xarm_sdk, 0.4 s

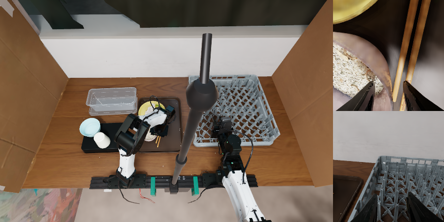R 270 -222 231, 99 12 -7, 12 -99 6, 33. L 270 98 36, 1 19 -98, -15 -97 -19, 33. Camera -140 43 1006, 51 0 -86, -1 -100 0
right.set_servo_cartesian([270.1, -221.7, 230.7, 140.9, -84.9, 46.1])
right.set_gripper_position(305)
left.set_servo_cartesian([270.3, 97.6, 35.6, -169.1, 1.1, -8.8])
left.set_gripper_position(305)

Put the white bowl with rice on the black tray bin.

right.set_servo_cartesian([270.1, -221.7, 230.9, 140.8, -84.9, 46.2])
right.set_gripper_position(311)
left.set_servo_cartesian([270.1, 97.4, 34.4, -169.3, 0.8, -8.8])
left.set_gripper_position(0)
